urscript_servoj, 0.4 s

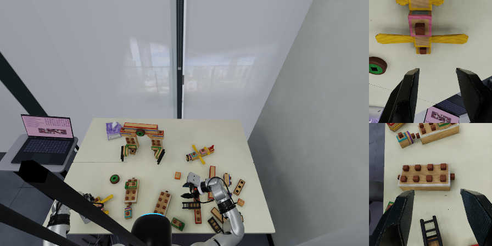R joints -48 -60 22 1 42 39 70, 286 -96 144, 8 84 -54, 96 -20 -17, 49. L joints -69 103 -60 18 25 -63 -56, 243 353 122, 24 16 -96, -58 82 0, 40. Camera -62 -68 1000, 68 -4 -73, -3 -100 2
servoj([-0.8404, -1.0547, 0.3769, 0.0156, 0.7363, 0.6863, 1.2288]) # right
rq_move(102) # right
servoj([-1.1977, 1.7981, -1.0488, 0.3165, 0.4384, -1.0973, -0.9767]) # left
rq_move(129) # left

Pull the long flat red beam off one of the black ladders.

servoj([-0.8352, -1.1915, 0.4928, -0.0320, 0.5167, 0.5125, 1.3397]) # right
rq_move(100) # right
servoj([-1.1931, 1.7917, -1.0453, 0.3456, 0.4569, -1.1315, -0.9561]) # left
rq_move(127) # left
